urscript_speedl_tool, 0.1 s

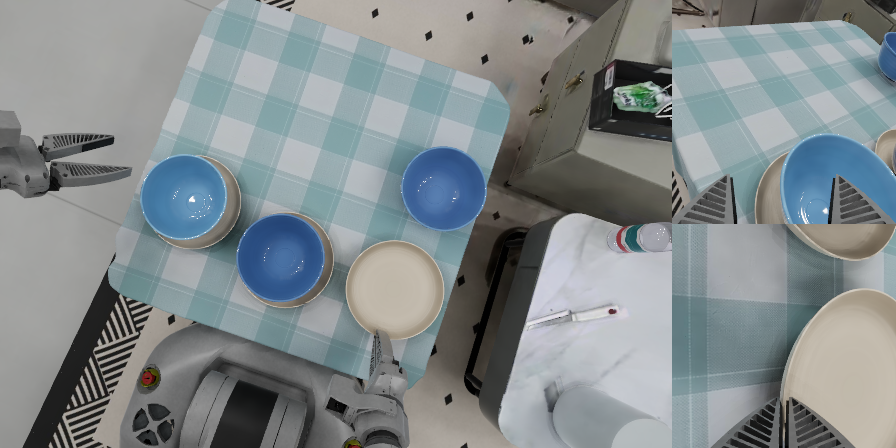R 99 924 -147, 9 84 53, 29 -53 80, 3. L -387 801 191, 70 67 25, 56 -30 -77, 70. Camera 976, 1 100 9, 100 -1 0

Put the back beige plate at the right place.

speedl(in_tool([-0.004, -0.010, 0.022, 0.00, 0.00, 0.00]), a=5) # right
rq_move(255) # right
speedl(in_tool([0.000, 0.000, 0.000, 0.00, 0.00, 0.00]), a=5) # left
rq_move(103) # left
